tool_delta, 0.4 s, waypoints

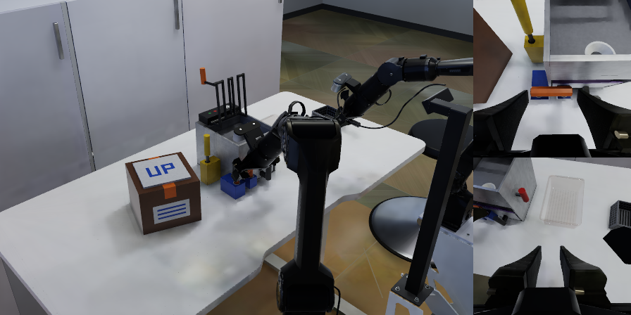R 279 612 1197, -47 81 33, 58 0 82, 30. L 32 686 1069, -39 81 44, 75 0 66, 82. Camera 762, 0 52 86, 100 0 0

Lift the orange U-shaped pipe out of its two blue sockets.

R500500500500500500501 L499500507500500500474
